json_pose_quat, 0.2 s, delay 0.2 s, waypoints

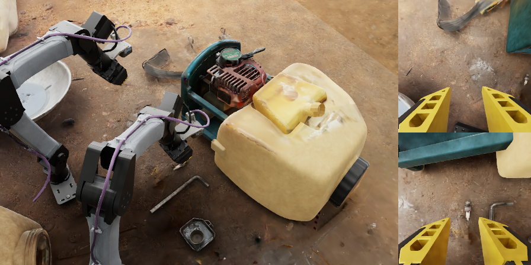R 355 58 81, 32 8 -95, 13 -99 -4, 43. L 288 345 198, 38 15 -91, 34 -94 -1, 47. Camera 97 -489 986, 31 51 -80, 86 -52 0
{"right": {"position": [0.355, 0.058, 0.081], "rotation": [0.032, -0.984, -0.061, -0.162], "gripper": 0.043}, "left": {"position": [0.288, 0.345, 0.198], "rotation": [0.039, -0.963, -0.170, -0.205], "gripper": 0.047}}

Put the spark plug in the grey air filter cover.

{"right": {"position": [0.355, 0.055, 0.081], "rotation": [0.006, -0.985, -0.053, -0.166], "gripper": 0.042}, "left": {"position": [0.288, 0.344, 0.198], "rotation": [0.039, -0.962, -0.173, -0.206]}}
